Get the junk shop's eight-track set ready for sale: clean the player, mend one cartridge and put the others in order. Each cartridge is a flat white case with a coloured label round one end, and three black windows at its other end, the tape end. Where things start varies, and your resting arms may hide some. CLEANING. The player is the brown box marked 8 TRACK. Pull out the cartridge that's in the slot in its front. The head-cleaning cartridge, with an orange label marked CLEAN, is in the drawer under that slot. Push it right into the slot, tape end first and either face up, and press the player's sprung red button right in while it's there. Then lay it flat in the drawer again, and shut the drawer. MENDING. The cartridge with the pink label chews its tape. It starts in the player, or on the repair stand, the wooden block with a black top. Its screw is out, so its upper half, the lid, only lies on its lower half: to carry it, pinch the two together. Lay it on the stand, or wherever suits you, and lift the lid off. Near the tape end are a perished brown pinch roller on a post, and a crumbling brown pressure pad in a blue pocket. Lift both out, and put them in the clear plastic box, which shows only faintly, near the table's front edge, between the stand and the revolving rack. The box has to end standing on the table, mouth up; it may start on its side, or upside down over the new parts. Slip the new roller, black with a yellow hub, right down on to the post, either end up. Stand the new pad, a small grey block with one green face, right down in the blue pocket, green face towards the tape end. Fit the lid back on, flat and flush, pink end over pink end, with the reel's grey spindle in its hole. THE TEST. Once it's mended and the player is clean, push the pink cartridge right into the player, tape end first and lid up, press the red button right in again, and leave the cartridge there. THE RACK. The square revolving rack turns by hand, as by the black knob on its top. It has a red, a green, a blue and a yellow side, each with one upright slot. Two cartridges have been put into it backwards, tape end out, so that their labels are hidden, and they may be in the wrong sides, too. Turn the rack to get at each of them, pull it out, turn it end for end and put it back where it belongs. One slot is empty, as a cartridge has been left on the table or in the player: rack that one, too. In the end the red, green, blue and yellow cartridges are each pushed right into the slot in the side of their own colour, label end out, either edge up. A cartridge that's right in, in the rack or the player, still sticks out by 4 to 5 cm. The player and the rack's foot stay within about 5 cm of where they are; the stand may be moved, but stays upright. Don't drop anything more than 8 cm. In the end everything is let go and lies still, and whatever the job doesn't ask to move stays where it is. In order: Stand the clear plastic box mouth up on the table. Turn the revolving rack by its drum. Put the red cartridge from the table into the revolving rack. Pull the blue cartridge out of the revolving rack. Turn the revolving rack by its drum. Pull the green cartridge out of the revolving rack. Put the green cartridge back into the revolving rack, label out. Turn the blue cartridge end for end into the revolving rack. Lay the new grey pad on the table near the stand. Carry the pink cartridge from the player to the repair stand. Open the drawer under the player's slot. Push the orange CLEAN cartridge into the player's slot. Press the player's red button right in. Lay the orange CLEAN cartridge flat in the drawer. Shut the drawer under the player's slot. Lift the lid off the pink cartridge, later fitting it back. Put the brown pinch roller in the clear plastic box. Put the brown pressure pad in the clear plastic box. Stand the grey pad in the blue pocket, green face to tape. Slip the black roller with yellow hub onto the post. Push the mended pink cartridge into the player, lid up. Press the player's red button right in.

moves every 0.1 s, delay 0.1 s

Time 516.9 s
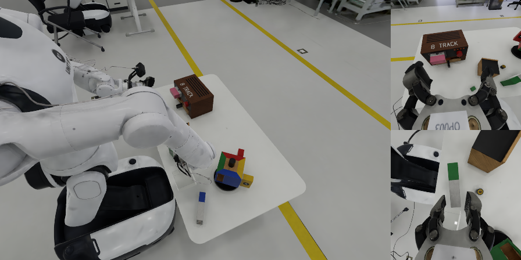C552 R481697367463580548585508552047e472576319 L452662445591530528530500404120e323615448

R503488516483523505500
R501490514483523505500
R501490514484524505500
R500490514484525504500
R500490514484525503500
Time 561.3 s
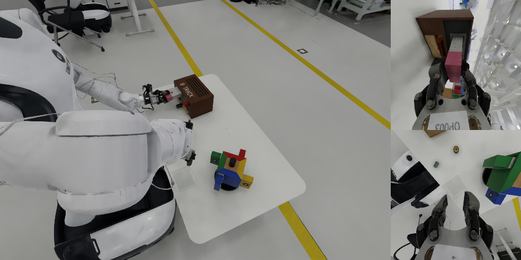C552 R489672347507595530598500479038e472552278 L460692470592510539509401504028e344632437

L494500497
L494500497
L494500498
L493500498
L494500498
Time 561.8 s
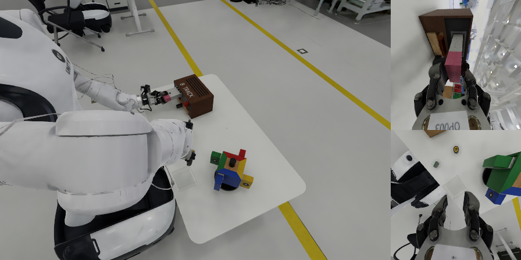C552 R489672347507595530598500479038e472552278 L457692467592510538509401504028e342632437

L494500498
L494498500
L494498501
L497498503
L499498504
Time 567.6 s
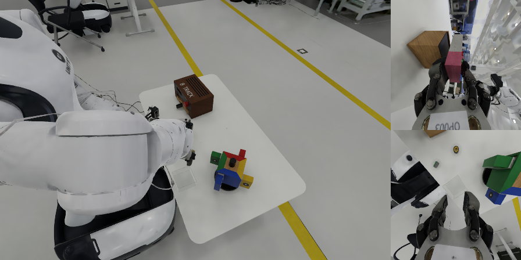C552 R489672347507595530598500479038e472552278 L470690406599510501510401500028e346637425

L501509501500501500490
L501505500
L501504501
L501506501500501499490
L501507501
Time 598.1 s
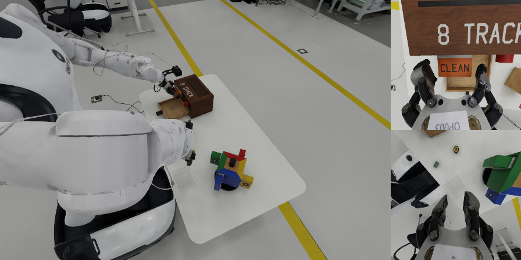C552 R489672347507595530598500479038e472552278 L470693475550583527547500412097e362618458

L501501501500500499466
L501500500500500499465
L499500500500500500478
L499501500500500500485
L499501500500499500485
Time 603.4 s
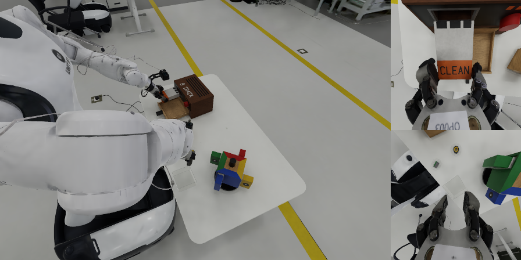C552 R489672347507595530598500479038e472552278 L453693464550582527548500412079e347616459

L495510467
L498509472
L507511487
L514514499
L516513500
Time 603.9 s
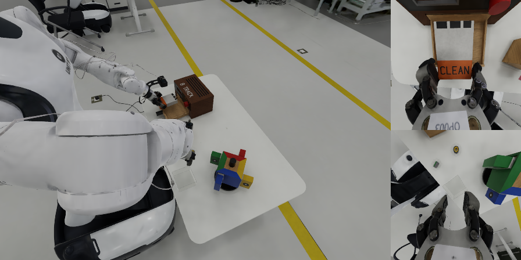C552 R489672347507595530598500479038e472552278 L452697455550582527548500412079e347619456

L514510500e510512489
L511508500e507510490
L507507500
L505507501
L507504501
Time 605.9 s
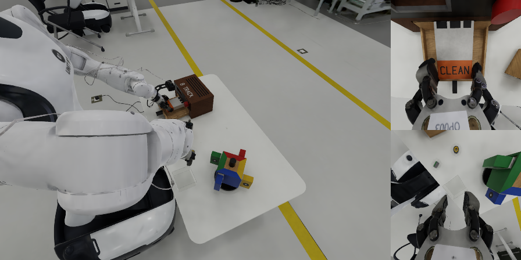C552 R489672347507595530598500479038e472552278 L460705456549583526547500412079e356625451

L499507501
L500506500499500501490
L500507500
L500507500
L500507500
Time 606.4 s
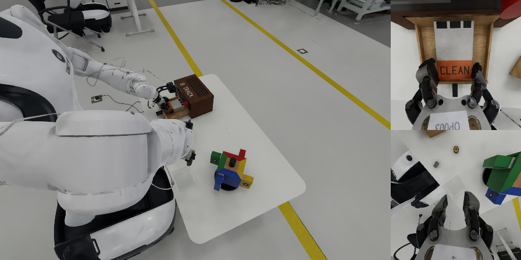C552 R489672347507595530598500479038e472552278 L460709456547585525547500412079e358625450

L499505500500500501516
L499502500500500501516
L500500500500500500512
hold
hold
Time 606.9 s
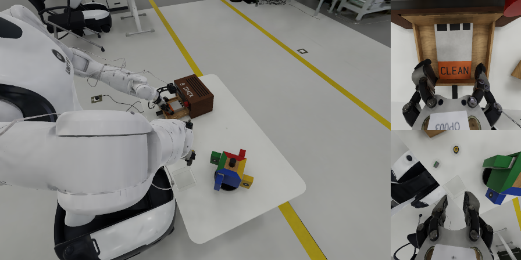C552 R489672347507595530598500479038e472552278 L461710457547585525547500412094e358626450

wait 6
L496488498
L492477496
L484478492500500500478
L476485488500500500478
L470492484503501495461
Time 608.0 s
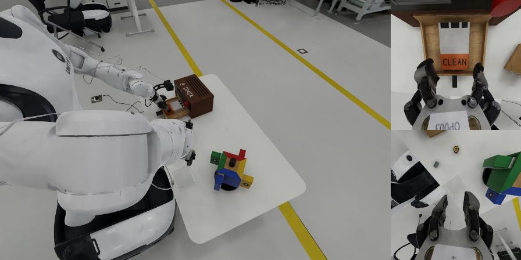C552 R489672347507595530598500479038e472552278 L456703454547585525547500412080e352623452

L468494484506500489473
L474499487504500493485
L475504487504500492473
L477502490507500488474e465503479
L476508488503500494485e472504480
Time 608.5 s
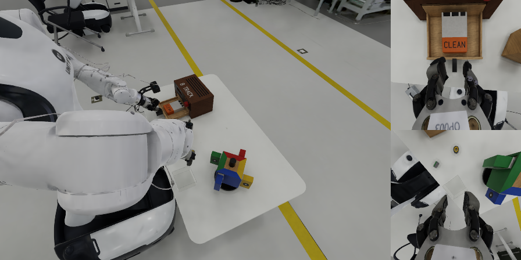C552 R489672347507595530598500479038e472552278 L444700448561572533547500412031e337622449

L483511491503499493476
L490509496505499490478
L485516493504500493490
L491510497503500496500
L496509499502499497500
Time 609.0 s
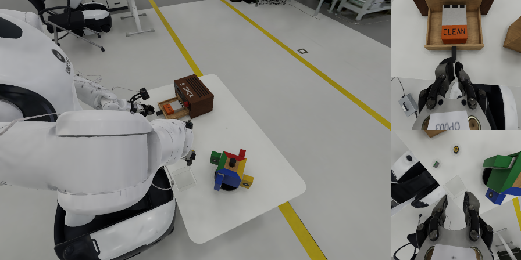C552 R489672347507595530598500479038e472552278 L437705444571560538547500412000e328625440

L501507501502500495500
L500509501502500496500
L500509502502499497500
L501508500502500497500
L501507501502500497500
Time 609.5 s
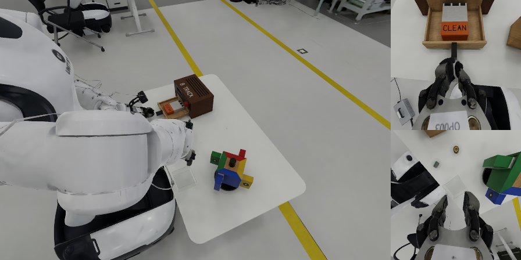C552 R489672347507595530598500479038e472552278 L437709444575553540547500412000e328627435

L501505501502500497500
L502502501
L502500501
L503499501
L502499501
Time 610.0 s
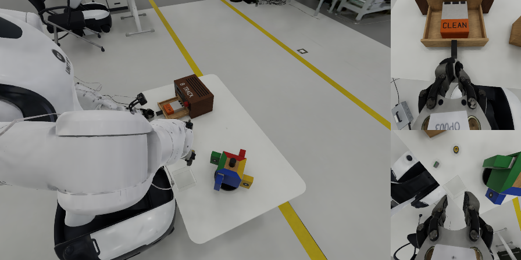C552 R489672347507595530598500479038e472552278 L437711444576551541547500412000e328629433

L502499501
L501499501
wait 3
L505500503
L509500506
L514500509
L516500510
L524500514
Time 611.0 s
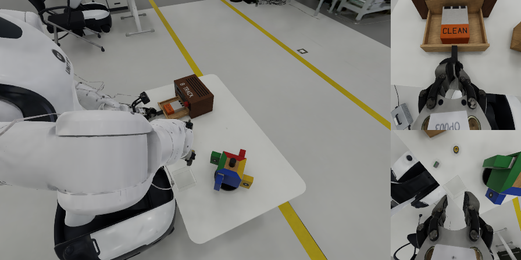C552 R489672347507595530598500479038e472552278 L441710446576550541547500412000e331630434

L530500517
L521499511
L520499511
L526502514
L520499511
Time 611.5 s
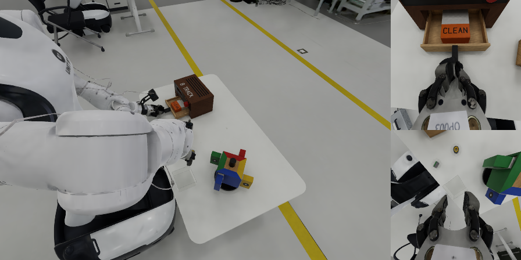C552 R489672347507595530598500479038e472552278 L453711453576550541547500412000e340632435

L518499509
L518502509
L521500511
L512500506
L509500504
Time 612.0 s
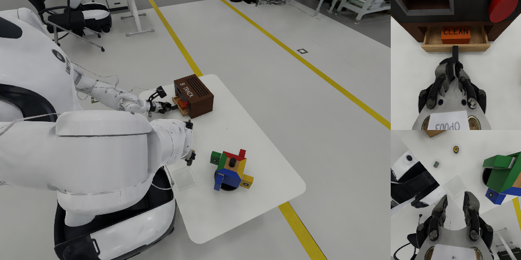C552 R489672347507595530598500479038e472552278 L463710459576550541547500412000e349634436

L509502504
L510501505
L508501503
L507501503
L506501502
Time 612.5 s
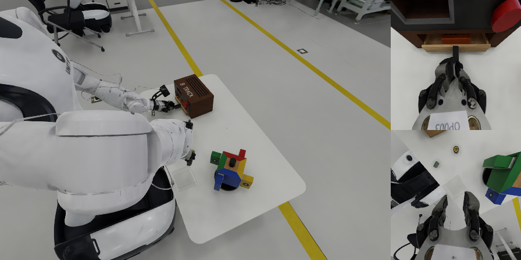C552 R489672347507595530598500479038e472552278 L467710461576550541547500412000e353634436

L504501501
L504501501
L505501502
L504501501
hold
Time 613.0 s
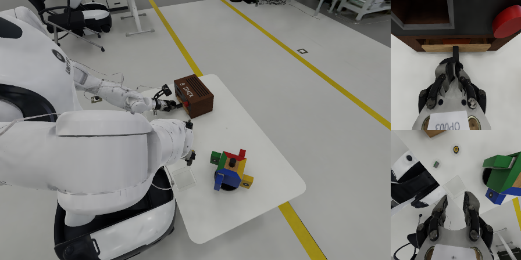C552 R489672347507595530598500479038e472552278 L469710462576550541547500412000e354634436

hold
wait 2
L493495493499500502514
L485490486499500503506
L490481473497503512514
L499476461495505522510
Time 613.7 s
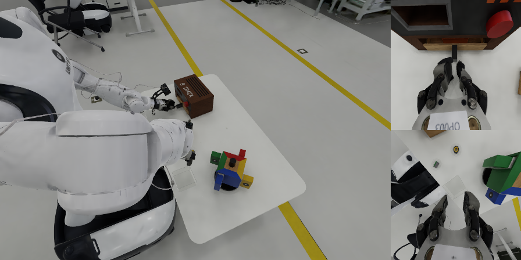C552 R489672347507595530598500479038e472552278 L466708458573555540548502412008e353633438

L512462457495507521523
L515461457495508519516
L513463458495508519523
L513464458494508519516
L515465457493508520524e552489500
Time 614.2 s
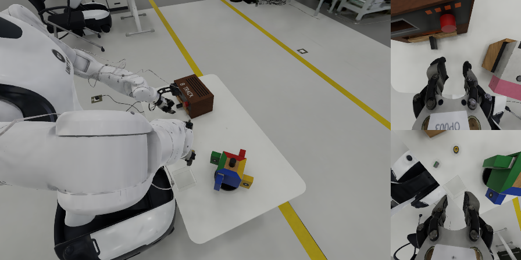C552 R489672347507595530598500479038e472552278 L468693437547584526535509407041e366626448

L515466455493509520517e557487494
L514472455491510522527
L513477457490510524520
L513487462491508520524
L513496469493508517515
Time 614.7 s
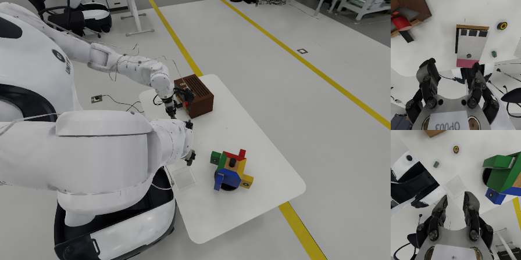C552 R489672347507595530598500479038e472552278 L474679412508600502514501401084e395616445

L506511481497505510508
L504519492
L498516496e505497498
L496507497e504494502
L500500503
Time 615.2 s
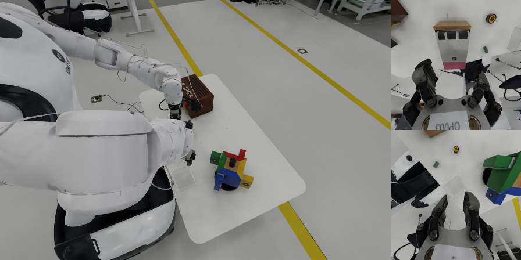C552 R489672347507595530598500479038e472552278 L476684405500600499510499400092e406610440

L500501502
hold
hold
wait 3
L500508500
L501515500
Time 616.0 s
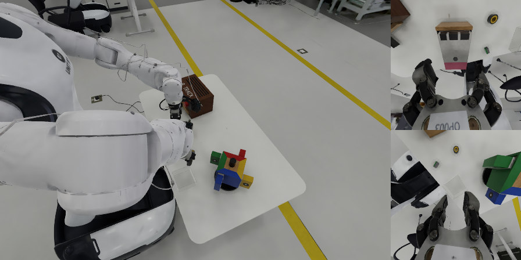C552 R489672347507595530598500479038e472552278 L476685406500600500510500400092e406609440

L499517499
L498512498e505495499
L499509498e505492501
L501507504
L500508502
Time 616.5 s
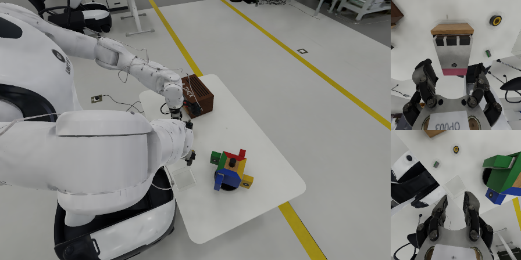C552 R489672347507595530598500479038e472552278 L476691406500600500510500401092e407609439

L499508499
L498509498
L498509498e504496499
L499506498e505494500
L501501502501500500494
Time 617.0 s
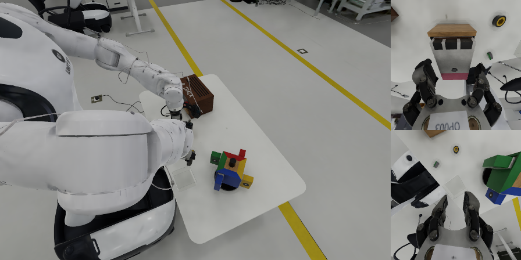C552 R489672347507595530598500479038e472552278 L476695406499600499510499401092e408609439

L501499500501500500494
L500500499500500500488
L500500499500500500488
L500500500500500500488
L500500500500500500488
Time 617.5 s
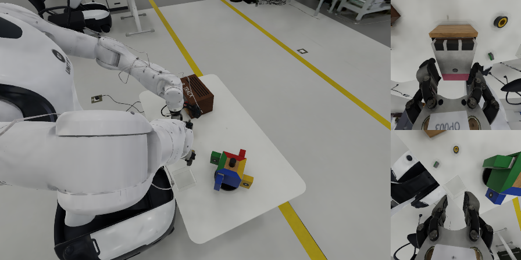C552 R489672347507595530598500479038e472552278 L476695406500600500510500401076e408608439

L500500500500500500488
L500500500500500500488
L500500500500500500494
L500500500500500500494
L500500500500500500494
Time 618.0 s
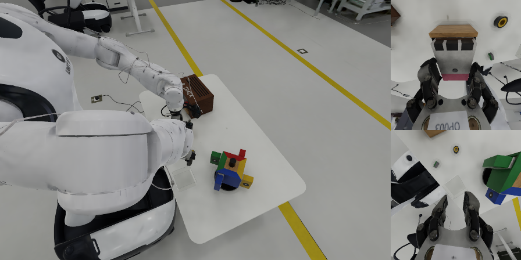C552 R489672347507595530598500479038e472552278 L476695406500600500510500401073e408608439

L500500500500500500504
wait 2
L500492500
L500484500
L500478503500499498500
L499476505501499497500
L492477514501498497500e491484527
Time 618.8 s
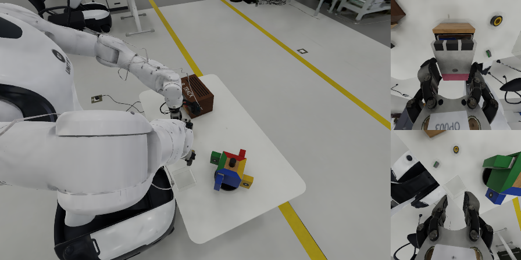C552 R489672347507595530598500479038e472552278 L475689406501600500511500401073e407606442

L487479522501497495500e484482534
L486484525502498496500
R500501509500499500500 L484487524501498497500
R499503518499497500500 L482488526501498497500
R498504522499497500500 L481489529501498497500
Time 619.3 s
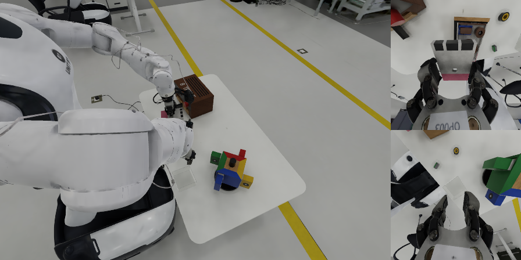C552 R489673349507595530598500480038e473552280 L469680416507600502516501401073e399600456

R497505528498496500500 L480491527500498497500
R498506534498495500500 L480493527500498497500
R497505538498495500500 L480493527500498497500e472487520
R497504525499497500500 L486495517e483489513
R496504526499496500500 L487495519501499499500
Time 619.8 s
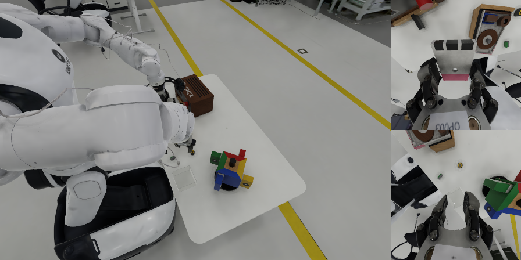C552 R488674364505596528599499486038e475556294 L460676430512599502519500402073e385595467

R497504531498496501500 L484493521501498498500
R496504538499495500500 L481492527501497497500
R497503527499496500500 L486495518
R496504526499496500500 L487496517500499499500
R498505532498496500500 L485494520500499498500
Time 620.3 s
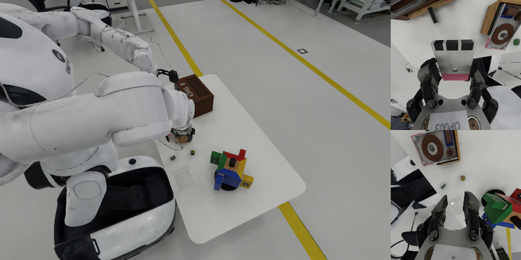C552 R488676378503596526600499493038e475560307 L453672440516599504522501402073e374591472

R496506538498495501500 L482493525500498498500
R496505527499496500500 L487495516
R496508524499496500500 L491496511500499499500
R497510525498495500500 L492497509500499498500
R496509526499496500500 L492497510
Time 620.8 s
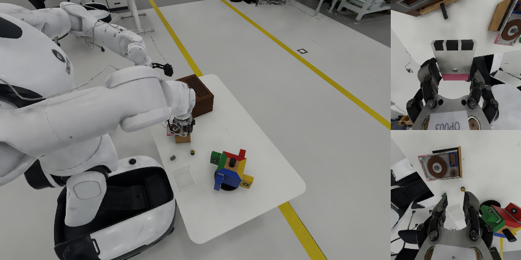C552 R487679392501597523600499500038e472565319 L447670448519598505524500403073e365587475

R496508521499496501500 L494498507
R497507516499497501500 L496498505
R498508512499498500500 L497499502
R497509507499497500500
R498509505
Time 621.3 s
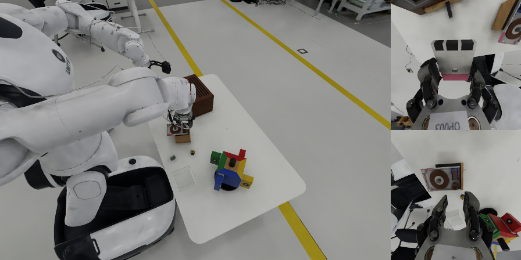C552 R486682401499598522600500506038e468572328 L445669451519598505524500403073e362586476

R499508504499498500500
R499507503
R499508503499498500500
R499508503
R499505502
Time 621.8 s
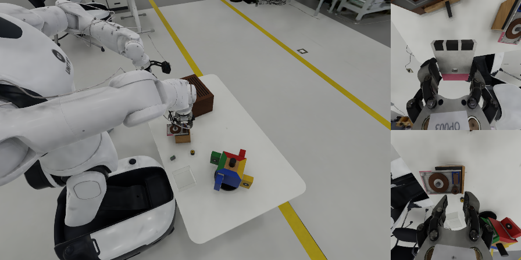C552 R486686403498598521600500509038e467576330 L445669451519598505524500403073e361586476

R499502500
hold
hold
R500507499500499500500
R499512498
R498514498
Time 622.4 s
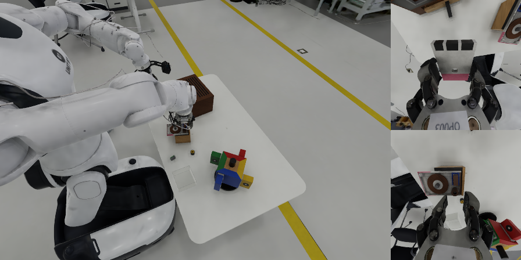C552 R486688403498598521600500510038e466577331 L445669451519598505524500403073e361586476

R498509499
R499507499
R500507500
R499508500
R499508501
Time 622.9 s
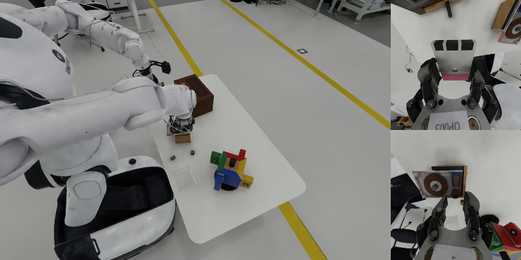C552 R486693402498598521600500510038e465581332 L445669451519598505524500403073e361586476

R499508501
R499506501
R499503500500499500495
R499501500500499500495
R500500501500500500492
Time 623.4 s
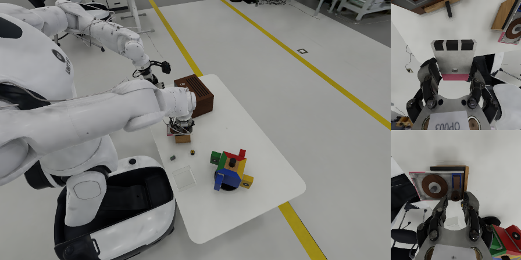C552 R486695402498598520599500510035e464583333 L445669451519598505524500403073e361586476

R500500501500500500492
R499500501500500500492
R499500500500500500492
R499500500500500500492
R500500500500500500492
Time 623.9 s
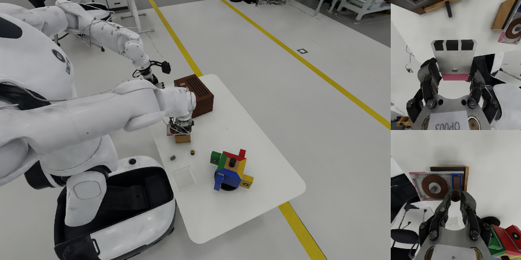C552 R486695402498598521599500510022e464583333 L445669451519598505524500403073e361586476

R501500500500500500492
R501500500500500500495
R500500500500500500495
R500500500500500500506
hold
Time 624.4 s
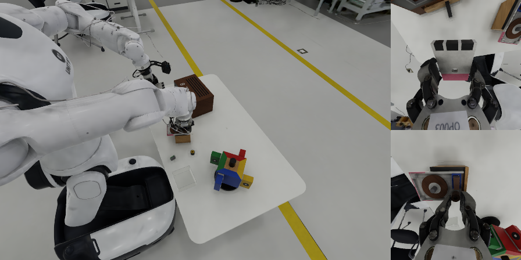C552 R486695402498598521599500510021e464583333 L445669451519598505524500403073e361586476

hold
hold
R500490500
R500480500
R503477495500510499500
R505480489499519499500
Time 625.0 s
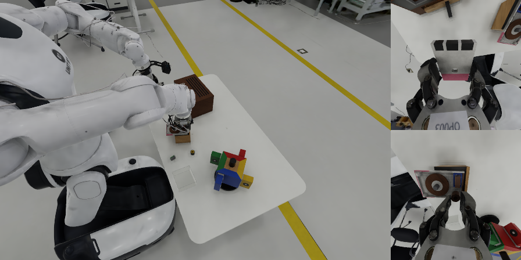C552 R485691402499598520600500508021e466579331 L445669451519598505524500403073e361586476

R503486470498525500500
R504490455499529500500
R505495444500527500500
R506498441501525499500
R505503440501525499500
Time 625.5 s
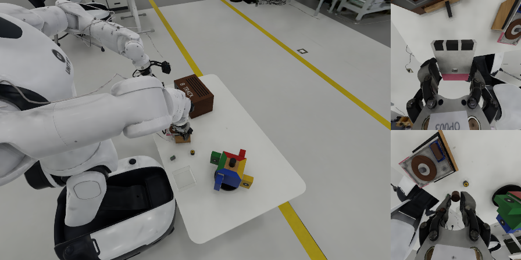C552 R487686383509598517592498462021e473570316 L445669451519598505524500403073e361586476

R504506439501524500500
R504510440502524500500
R504513441502526499500
R502520446503528499500
R500524453504530499500
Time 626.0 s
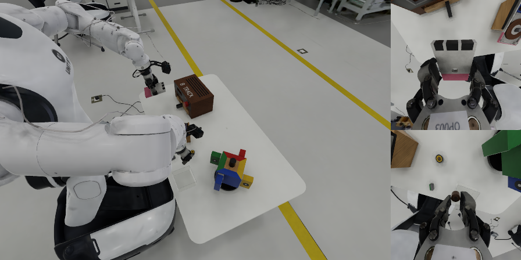C552 R490692351521597513562497422021e476573291 L445669451519598505524500403073e361586476

R498523469503524500500
R497520483503518500500
R499510494502509500500
R499504496
hold
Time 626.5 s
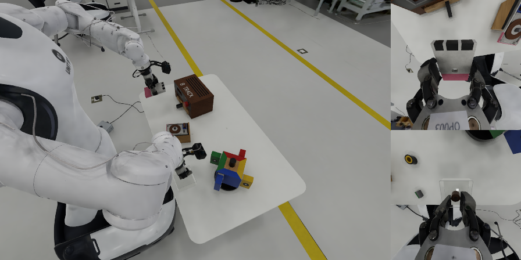C552 R490699343525596511540500408021e475582280 L445669451519598505524500403073e361586476

hold
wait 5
R500508500
R500517500
R499520500
R498518500499500500500
